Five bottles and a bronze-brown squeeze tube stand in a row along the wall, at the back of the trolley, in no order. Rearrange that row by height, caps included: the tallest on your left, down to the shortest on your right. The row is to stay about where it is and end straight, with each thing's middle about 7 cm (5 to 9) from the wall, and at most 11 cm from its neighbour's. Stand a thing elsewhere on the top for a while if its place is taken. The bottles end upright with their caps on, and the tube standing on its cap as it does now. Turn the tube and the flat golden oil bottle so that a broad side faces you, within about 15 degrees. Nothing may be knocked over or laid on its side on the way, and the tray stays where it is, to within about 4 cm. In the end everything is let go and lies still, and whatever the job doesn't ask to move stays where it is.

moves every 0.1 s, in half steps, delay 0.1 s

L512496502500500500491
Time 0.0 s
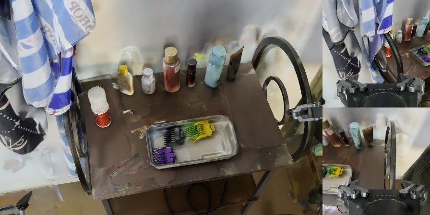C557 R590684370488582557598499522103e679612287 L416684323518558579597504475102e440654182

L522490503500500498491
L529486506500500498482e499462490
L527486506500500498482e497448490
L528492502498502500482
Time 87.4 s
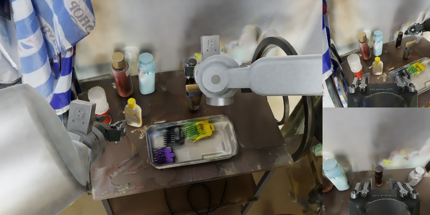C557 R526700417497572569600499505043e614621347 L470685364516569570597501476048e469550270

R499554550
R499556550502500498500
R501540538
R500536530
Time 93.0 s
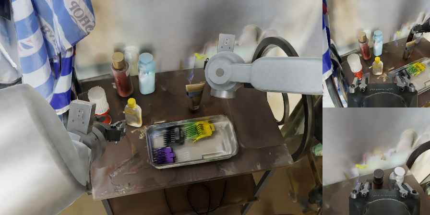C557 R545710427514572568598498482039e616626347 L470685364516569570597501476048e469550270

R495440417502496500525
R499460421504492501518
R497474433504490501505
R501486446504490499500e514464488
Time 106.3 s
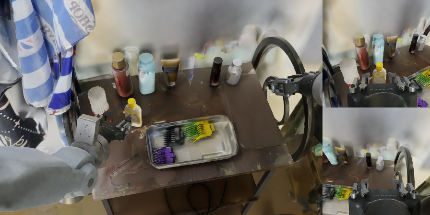C557 R573675385482572567596499526058e659581297 L472701379523554581596501472048e428580283

hold
L507506509500500500491
L509512519500500500491
L509516523500500500493
L507516525e484530514
L504510517e481526504
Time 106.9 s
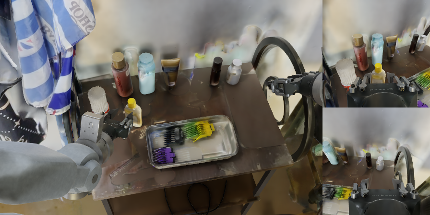C557 R573675385482572567596499526058e659581297 L474703382524554581596500472040e428582286

L504510517
L505514521
L507518525
L507516525
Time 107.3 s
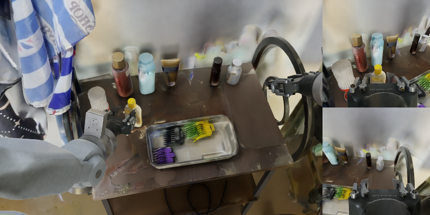C557 R573675385482572567596499526058e659581297 L476706386524554581596500472040e426587289

L507514523e494524517
L504510517e491520507
L502510516
L504512517
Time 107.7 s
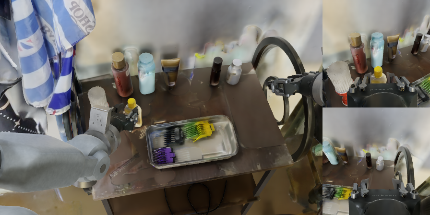C557 R573675385482572567596499526058e659581297 L477709390524554581596500472040e425590292

L504512517
L504510517
L502510514
L501506510
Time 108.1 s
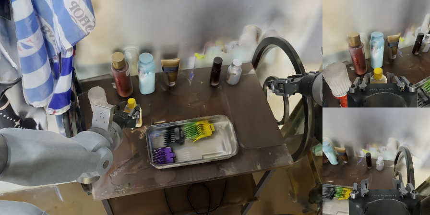C557 R573675385482572567596499526058e659581297 L478711393524554581596500472040e426592295

L501504508e494512503
L503506510e494514503
L501508510
L501506510
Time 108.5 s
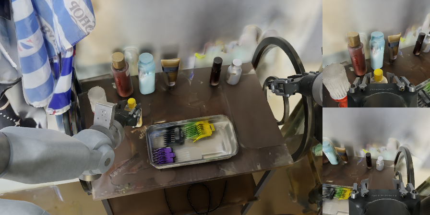C557 R573675385482572567596499526058e659581297 L479712395524554581596500472040e425594297

L501504506
L500504502500502502491
L500502500500502502491
L500502498500500500482
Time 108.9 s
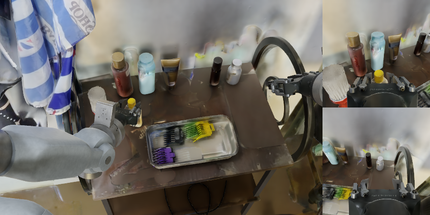C557 R573675385482572567596499526058e659581297 L479713397524554581596501472035e426595298

L498502498500500500482
L498502498500500500482
L498502498500500500485
L498502498500500500491
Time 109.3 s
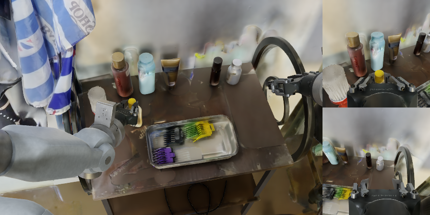C557 R573675385482572567596499526058e659581297 L479713397524554581596501471023e426595298

L498502498500500500491
L500494498500500500491
L500488500
L500478498
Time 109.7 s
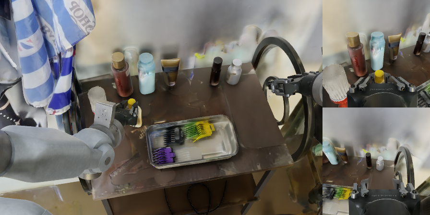C557 R573675385482572567596499526058e659581297 L479713396524554581596501471023e426595297

L503468496
L502478498
L504490501
L502496502
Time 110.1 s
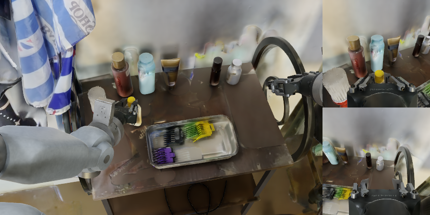C557 R573675385482572567596499526058e659581297 L479709395524554581596501471023e425593294

L502496502
L502496502
L502496502
L502496502
L500496502
L500496502
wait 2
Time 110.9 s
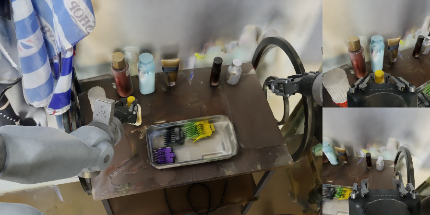C557 R573675385482572567596499526058e659581297 L479709396524554581596501471023e425592294

hold
L511498506
L521498511500498500490
L528498514500496502490
L521500511
L525500509
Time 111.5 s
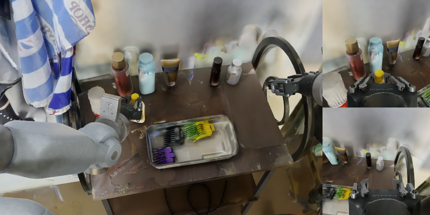C557 R573675385482572567596499526058e659581297 L481708397522554581596501473023e427592297

L523504511500496500490
L526502516
L528500516500496500490
L526498518500494500490
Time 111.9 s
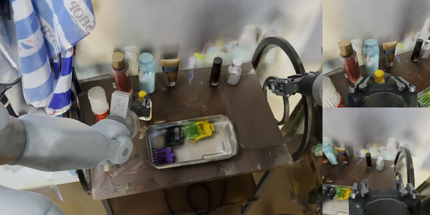C557 R573675385482572567596499526058e659581297 L487708400520554582597501475023e430593302

L528498516
L526500516500496500490
L515502512
L519500511500496500490
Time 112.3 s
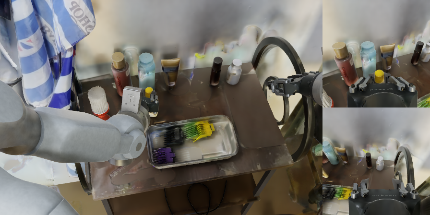C557 R573675385482572567596499526058e659581297 L491708403518554582598501478023e434593306

L520502515
L530498518502496500490
L524500517502494500490
L528502516500494500490
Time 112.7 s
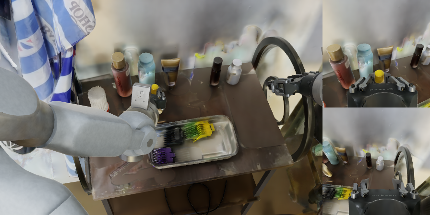C557 R573675385482572567596499526058e659581297 L496708406515554583598501482023e438594310

L526500518500494500490
L528498518500494500490
L522500515
L524500515502496500490
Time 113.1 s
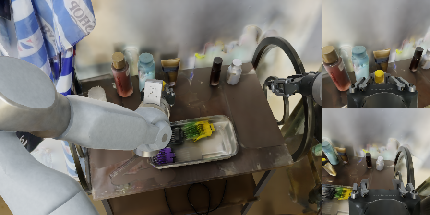C557 R573675385482572567596499526058e659581297 L500708408511554583599501486023e442595314

L520502519500492500490
L528502518500494500490
L526500520502494500490
L524502517500494500490
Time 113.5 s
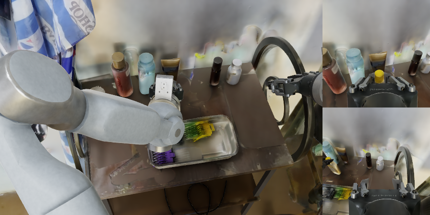C557 R573675385482572567596499526058e659581297 L504707411508554584599501490023e447596318

L526502520500494500490
L525500522500494500490
L522502515
L520500517500496500490
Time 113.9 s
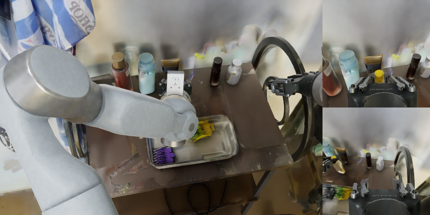C557 R573675385482572567596499526058e659581297 L510708415504554584600501494023e453598322

L520504519500494500490
L525502522502494500490
L523502521500494500490
L523502521500494500490e514524516
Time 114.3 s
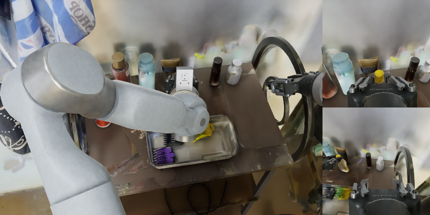C557 R573675385482572567596499526058e659581297 L514708419501554584600501498023e457600325

L521500523e510526515
L523504521500496500490
L518500517
L518502517500496500490
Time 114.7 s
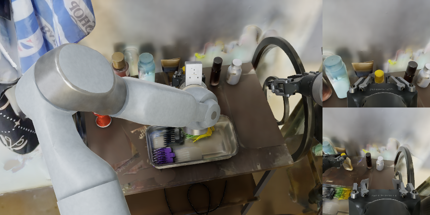C557 R573675385482572567596499526058e659581297 L517708422498554584600501501023e460603328

L515506520
L521506525500496500490e508532515
L517504524e506536515
L517504524500496500490
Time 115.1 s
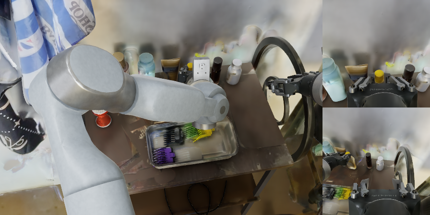C557 R573675385482572567596499526058e659581297 L522709426496554584600501504023e463607330

L513502522
L515508520500498500490
L509514523e503536510
L511516526e499542510
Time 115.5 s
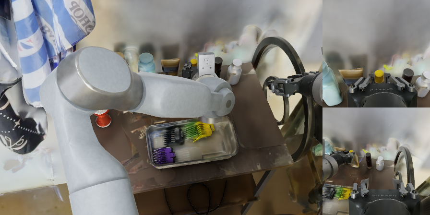C557 R573675385482572567596499526058e659581297 L524710431495554584600502505023e466610332

L505512521
L500508514
L503510508
L504512503e494528503
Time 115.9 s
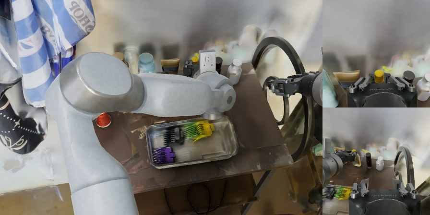C557 R573675385482572567596499526058e659581297 L525712434494554584600501506023e466615334

L504510501e490528503
L500508500500498498514
L500504500500498500512
L498504498500500500509
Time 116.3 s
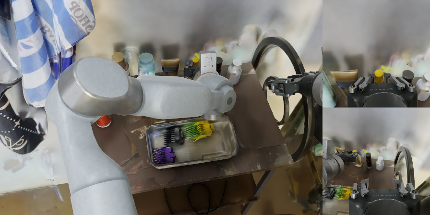C557 R573675385482572567596499526058e659581297 L526713435495554584600501506028e465619334

hold
L500504498
L500504498
hold
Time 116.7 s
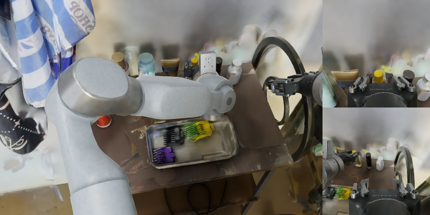C557 R573675385482572567596499526058e659581297 L525713434495554584600501506033e464619334

L501496490
L501488480
L501482476
L501478476
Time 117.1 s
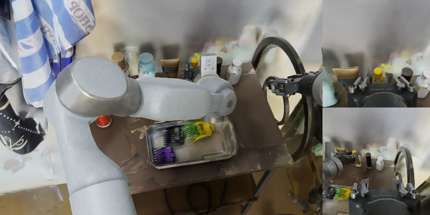C557 R573675385482572567596499526058e659581297 L526712432495554584600501506033e463618333

L502484482e484502496
L502484482e482506496
L501488476
L504486472
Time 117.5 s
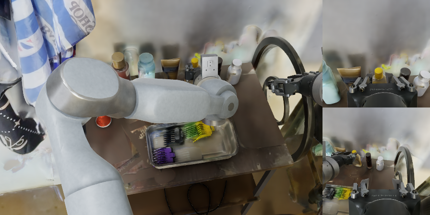C557 R573675385482572567596499526058e659581297 L525709429494554584600501506033e461617332

L504480474
L503478476
L504480474
L501480476
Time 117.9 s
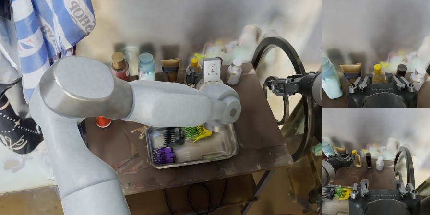C557 R573675385482572567596499526058e659581297 L526706423495554584600501506033e459615331

L500486482e488502496
L500484482500498500540e486502496
L501486476500498500540
L506484473500502500540
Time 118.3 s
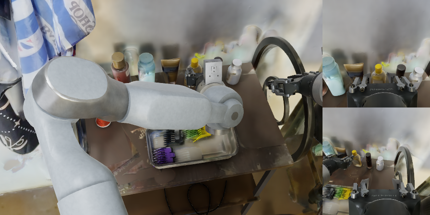C557 R573675385482572567596499526058e659581297 L526703419494554584600501507052e457614330

L504480474500502500540
L501478476500500500528
L504480474500500500516
L501480476
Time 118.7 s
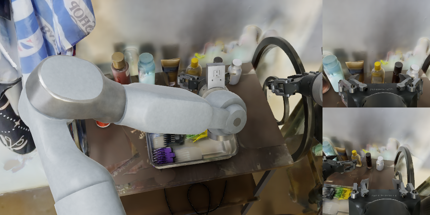C557 R573675385482572567596499526058e659581297 L527700414494554584600502506099e456611329

L501484480
L501484480
L501482476
L504478474
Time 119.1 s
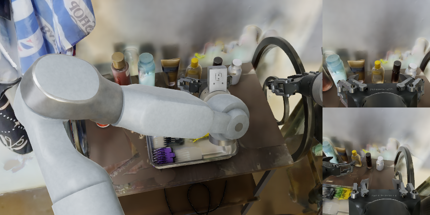C557 R573675385482572567596499526058e659581297 L527697409494554584600502506101e455609328

L504480474
L501480476
L501482476
L502488486
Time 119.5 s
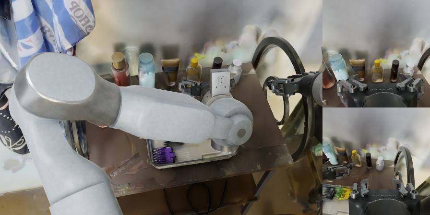C557 R573675385482572567596499526058e659581297 L527694405494554584600502506101e454607327

L501494494
L498496500
L498496502
L498496502
L498496502
hold
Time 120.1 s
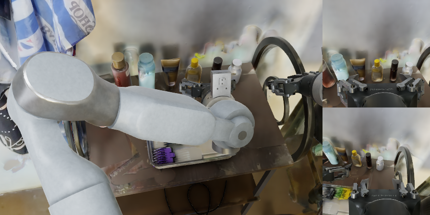C557 R573675385482572567596499526058e659581297 L527693403494554584600502506101e454606326

hold
hold
hold
hold
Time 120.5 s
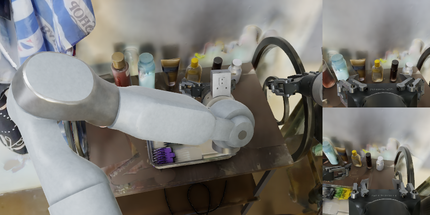C557 R573675385482572567596499526058e659581297 L527693403494554584600501506101e453606326

hold
hold
hold
hold
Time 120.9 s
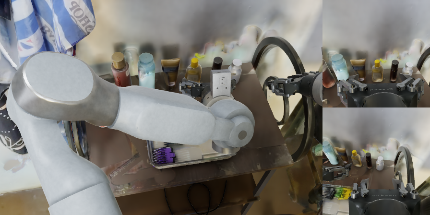C557 R573675385482572567596499526058e659581297 L527693403494554584600501506101e453606326

hold
hold
hold
hold
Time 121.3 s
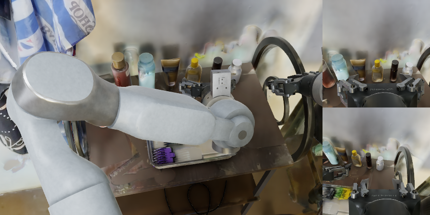C557 R573675385482572567596499526058e659581297 L527693403494554584600501506101e453606326

done
